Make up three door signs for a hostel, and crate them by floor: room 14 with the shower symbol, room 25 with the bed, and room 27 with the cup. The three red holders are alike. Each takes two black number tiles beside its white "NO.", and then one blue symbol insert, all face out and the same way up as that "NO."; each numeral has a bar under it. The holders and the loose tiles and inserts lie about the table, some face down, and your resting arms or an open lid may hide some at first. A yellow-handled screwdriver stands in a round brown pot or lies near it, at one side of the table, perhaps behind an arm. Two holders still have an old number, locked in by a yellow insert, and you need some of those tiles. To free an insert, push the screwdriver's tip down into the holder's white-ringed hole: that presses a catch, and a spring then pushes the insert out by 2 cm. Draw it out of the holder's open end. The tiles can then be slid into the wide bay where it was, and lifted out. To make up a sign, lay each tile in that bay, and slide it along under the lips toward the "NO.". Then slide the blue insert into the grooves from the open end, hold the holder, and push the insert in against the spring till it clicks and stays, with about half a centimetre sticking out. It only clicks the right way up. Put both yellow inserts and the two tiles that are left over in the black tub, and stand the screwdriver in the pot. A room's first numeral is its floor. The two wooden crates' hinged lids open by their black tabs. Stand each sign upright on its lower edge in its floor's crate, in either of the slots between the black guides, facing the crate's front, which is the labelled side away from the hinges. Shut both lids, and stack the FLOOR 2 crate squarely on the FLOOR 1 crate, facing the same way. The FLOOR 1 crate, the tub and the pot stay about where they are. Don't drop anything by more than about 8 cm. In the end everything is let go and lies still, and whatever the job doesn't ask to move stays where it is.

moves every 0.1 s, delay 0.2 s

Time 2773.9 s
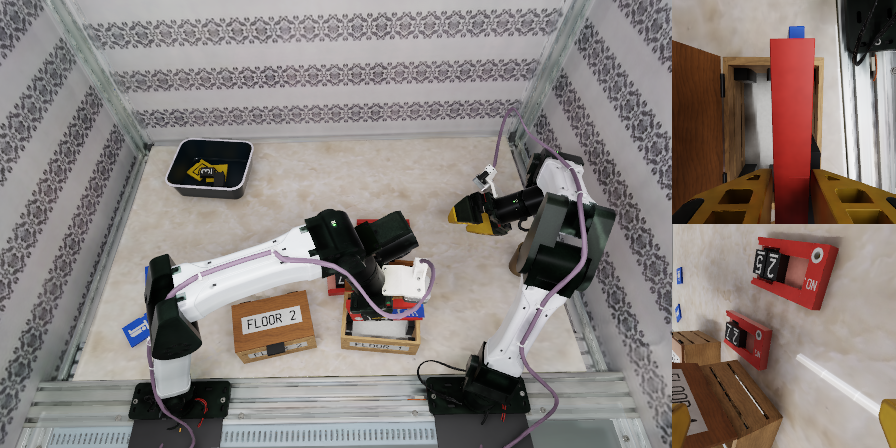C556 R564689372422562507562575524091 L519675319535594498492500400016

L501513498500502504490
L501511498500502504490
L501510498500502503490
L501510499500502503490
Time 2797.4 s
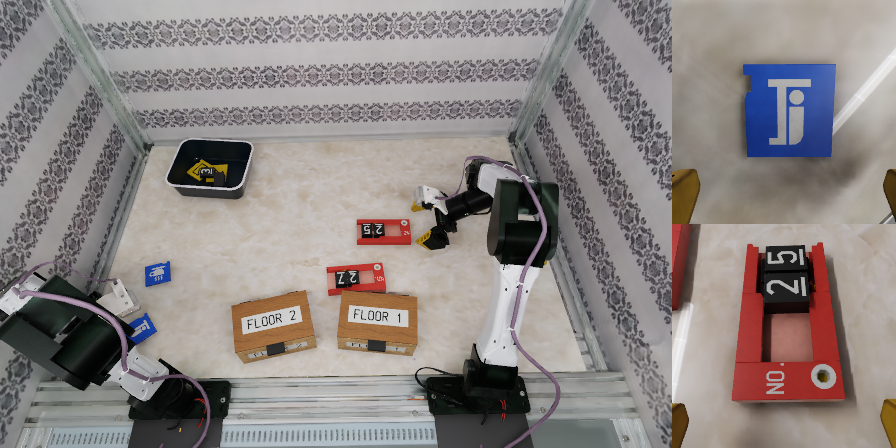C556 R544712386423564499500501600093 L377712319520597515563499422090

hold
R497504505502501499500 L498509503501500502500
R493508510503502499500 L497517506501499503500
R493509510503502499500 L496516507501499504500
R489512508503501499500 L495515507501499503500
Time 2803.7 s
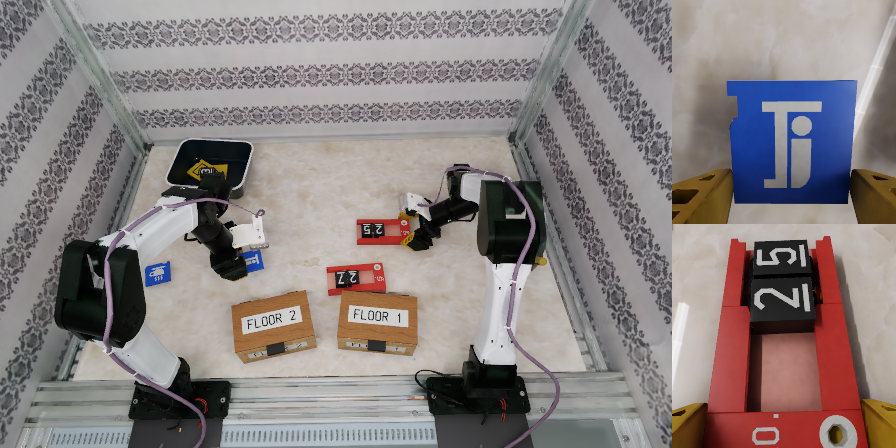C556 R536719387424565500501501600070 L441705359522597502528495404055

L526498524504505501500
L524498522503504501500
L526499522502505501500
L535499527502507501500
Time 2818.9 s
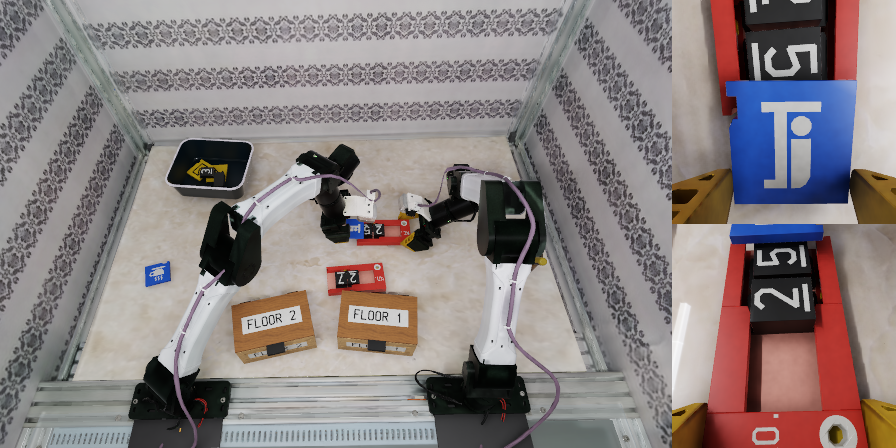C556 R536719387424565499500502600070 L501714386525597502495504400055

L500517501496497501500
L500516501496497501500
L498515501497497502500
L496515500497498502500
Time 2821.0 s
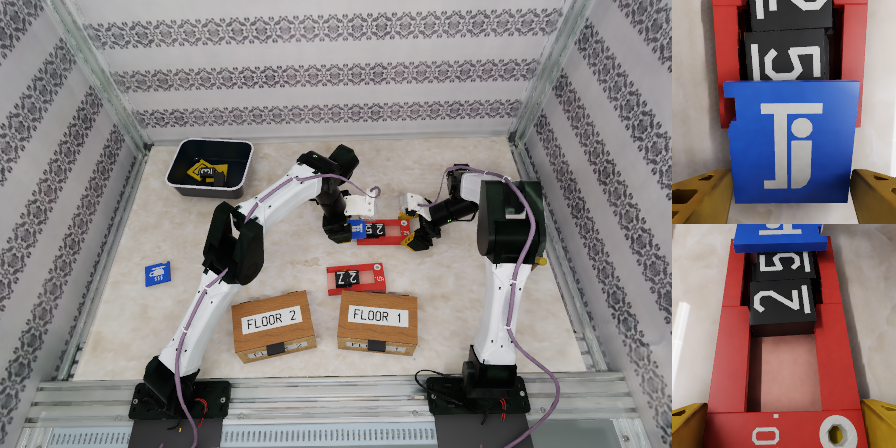C556 R536719387424565500500501600070 L502716387529596499498500400056

L478495500501500503500
L480495499501501504500
L485496499502501504500
L494492500503503503500
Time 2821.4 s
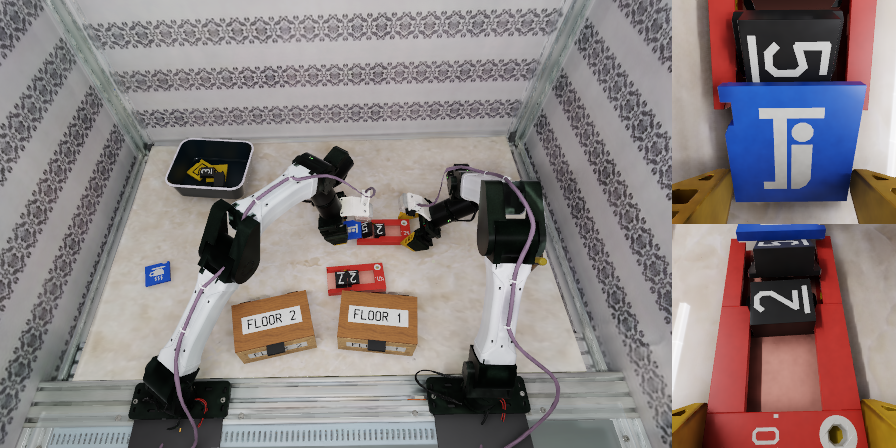C556 R536719387424565500501502600070 L497719386527596497501497400056

L497493499503503503500
L497493499503503503500
L496493500503503503500
L496493500503503503500
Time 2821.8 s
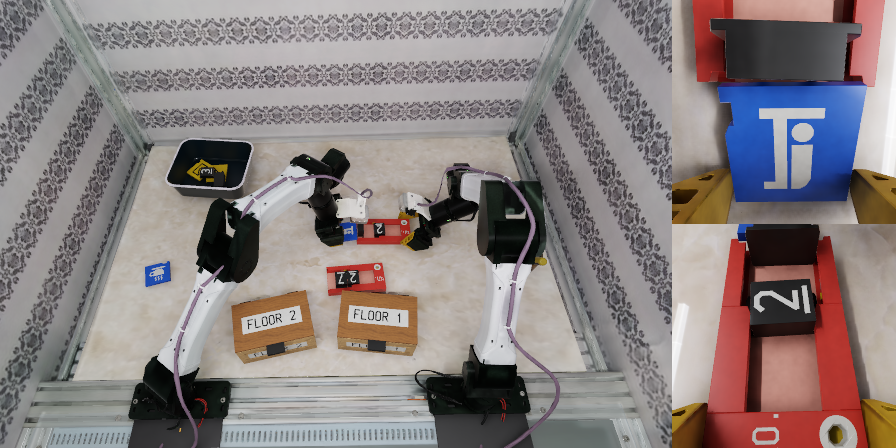C556 R536719387424565500501501600070 L496719387527596497501497400056

L496493500503503503500
L496493500503503503500
L496493500503503503500
L497493500503502503500
L497493500502502502500
L497493499
L498493500
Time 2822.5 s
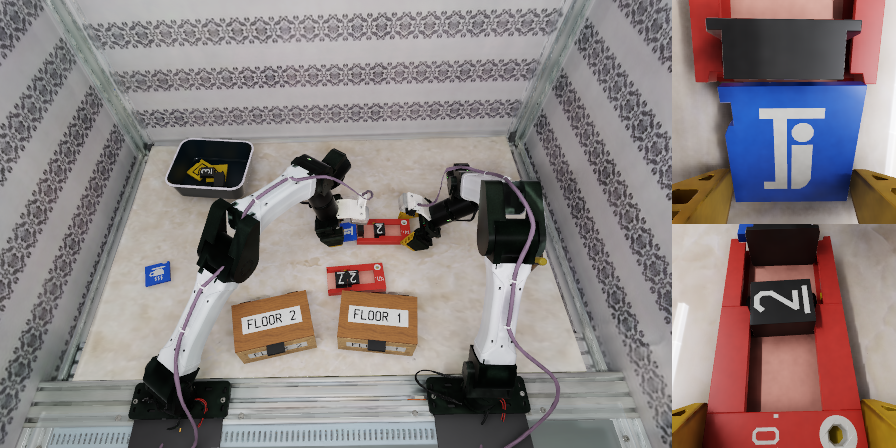C556 R536719387424565500501501600070 L496719387524597498499498400056

L499493500
L499493500
L500493501
L501493501
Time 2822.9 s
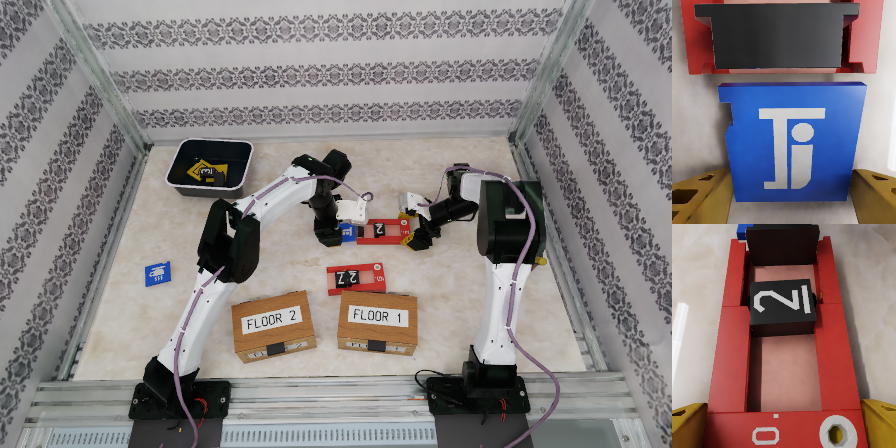C556 R536719387424565500501501600070 L495720386522597498498499400056

L501493501
L502493501
L502493501
L503494501
L503494502
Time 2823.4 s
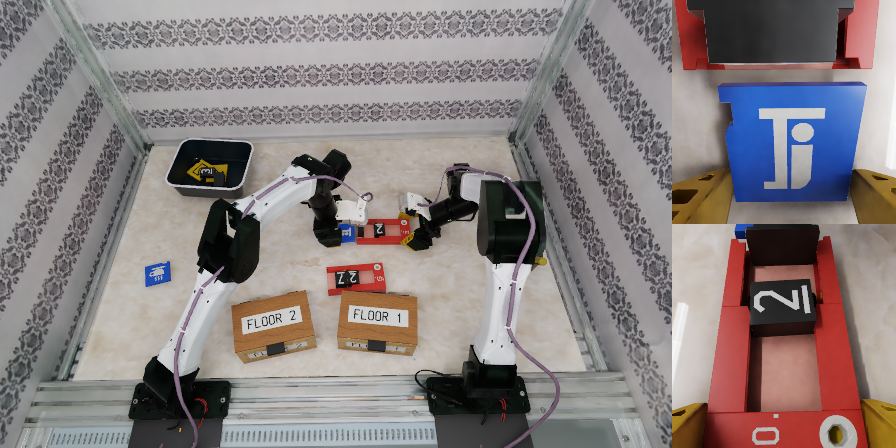C556 R536719387424565500501501600070 L495720386522598498498498400056

L504494503502500498500
L504494503502500498500
L504495503502500498500
L503496503
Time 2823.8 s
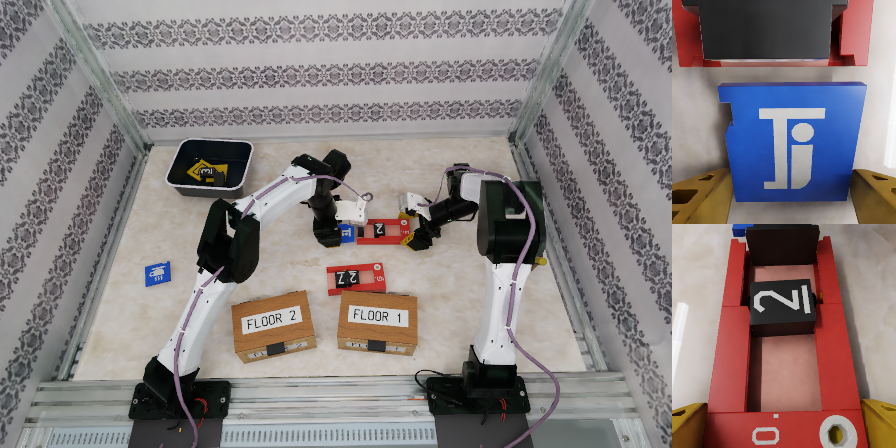C556 R536719387424565500501501600070 L495719386522598497498498400056

L503497503
L503499502
L502501502
L502501502
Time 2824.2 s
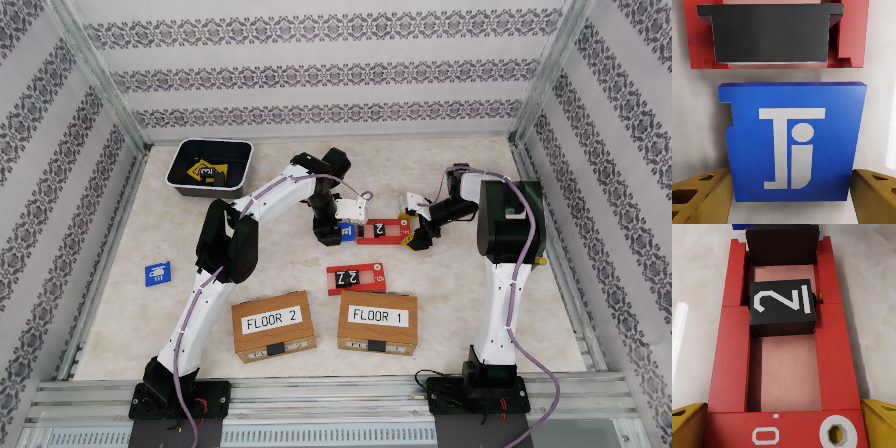C556 R536719387424565500501501600070 L495718386522598498498499400056

R500499499 L493494501500500500500
R500497499 L485487499499500501500
R500497499 L476477499500500502500
R500497500 L467471499501499503500
R500497501 L464476497500499505500
R500497501500501500515 L457489493500500507500
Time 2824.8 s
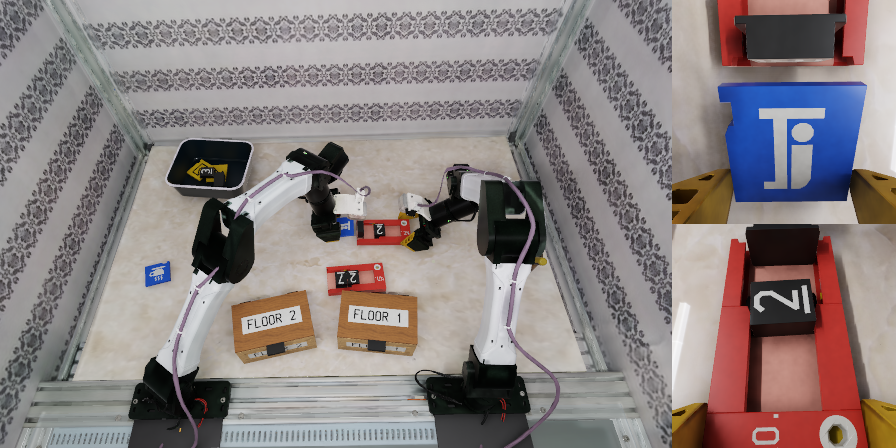C556 R536719387424565499500501600070 L493712387524597501499502400056

R500497501500501500515 L452502489499500509500
R500497501500501500511 L451511488499501509500
R506493496498501499500 L452511492500500508500
R511487491495500498500 L454509493501501507500
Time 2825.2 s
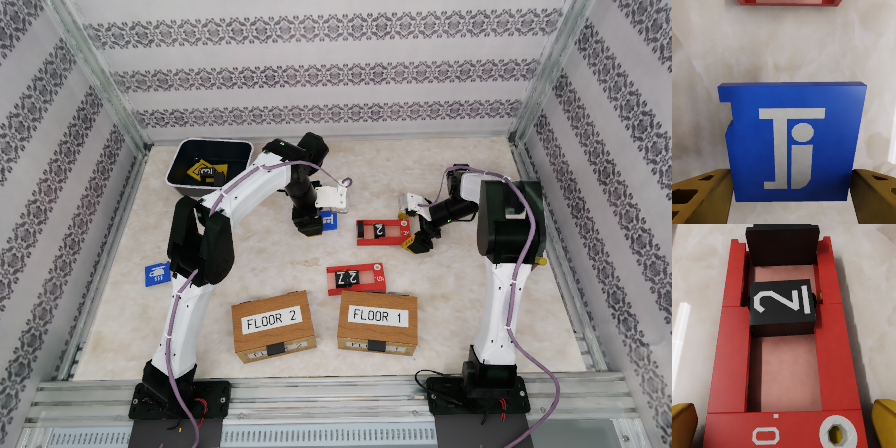C556 R536719387424565499500501600084 L482705385521598502502502400056

R515482486493500498500 L453508491501501508500
R514484491495500497500 L466507494501502506500
R514481491495499492500 L465508494501502507500
R514477492494498487500 L462509492500501507500
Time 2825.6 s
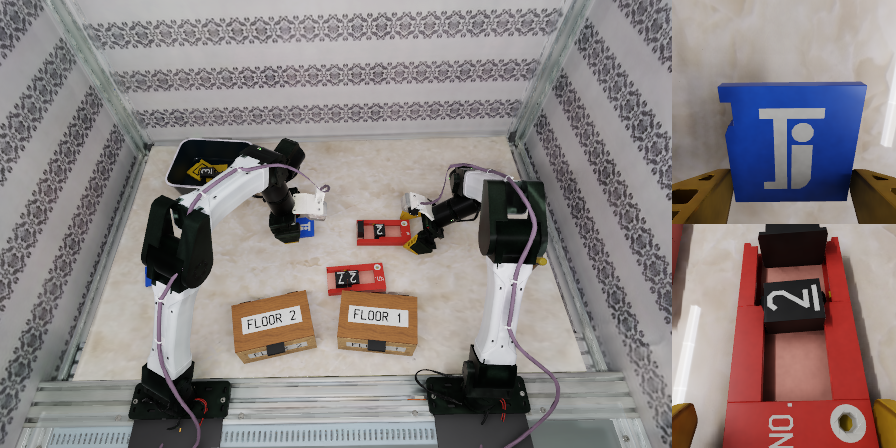C556 R539717384423564496501508600084 L467705381516599502504501400056

R516471492493497484500 L453511487498501508500
R513476492495498486500 L462509490498501507500
R505477494495498484481 L463508491499501507500
R497477496494499480481 L461509488498500507500
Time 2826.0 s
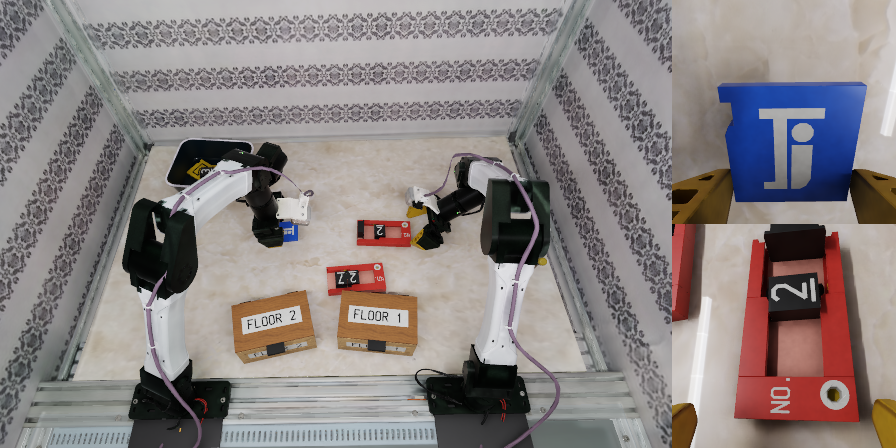C556 R542712384429570491501513599084 L458706379513599502505502400056

R492474501496499479489 L459510484497500507500
R483476501496499475500 L460509487497499506500
R479481498496500472500 L466509489497499505500
R475485498497501468500 L478509492497501505500
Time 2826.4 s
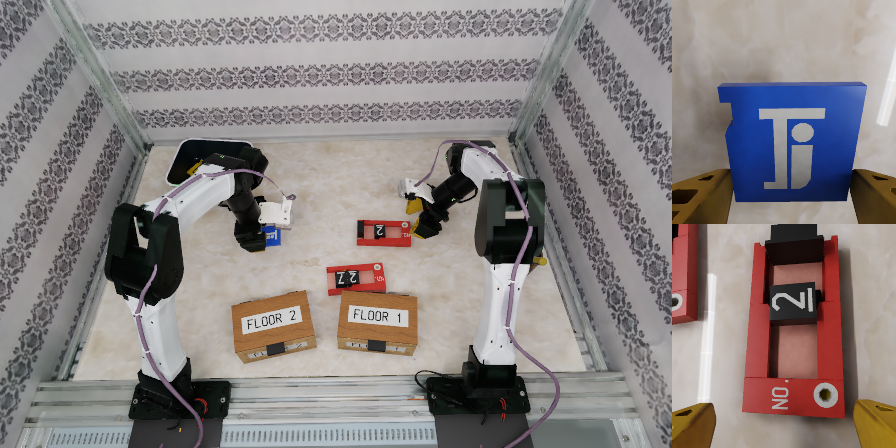C556 R539707386440579487500516599065 L448706376510600502508501400056

R473490498497501467500 L486509493497502504500
R475496498499502465500 L492509494497502504500
R477504499499504465500 L493509494497502504500
R478513501502504464500 L493509494497502504500
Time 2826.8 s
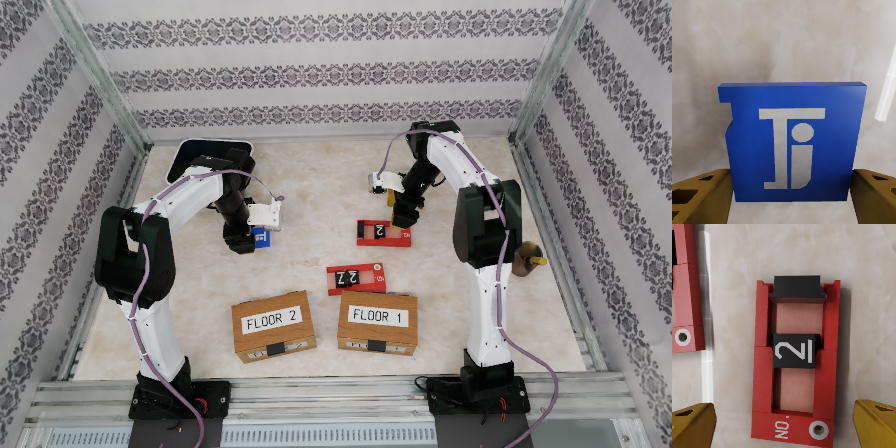C556 R525699387465592486499514599065 L443706375508600502509501400056

R480515504505505466500 L493509494497502504500
R491513505506505473500 L494508494497502503500
R497513505507504478500 L495507496497501502500
R500514506507503482500 L497505497
